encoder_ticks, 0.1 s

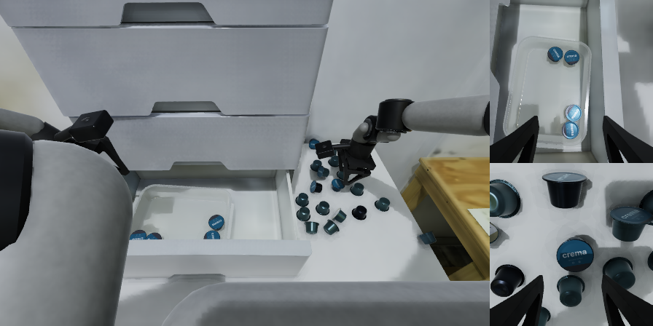R joints -68 40 -84 -74 13 23 -53, 520 -230 68, -1 6 -100, 100 -5 -1, 50. L joints -24 127 -36 -129 46 -25 -61, 339 287 256, 0 -62 -79, -100 -1 1, 56. Torso joints 580. Base. Camera 64 61 589, 70 0 -72, 0 -100 0
1277,2499,1088,1206,2200,2309,1445,50,1779,3492,1639,584,2577,1758,1356,56,580,0,0,2048

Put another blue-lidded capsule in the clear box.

1285,2495,1090,1213,2197,2307,1447,52,1779,3492,1639,584,2577,1758,1356,56,580,0,0,2048
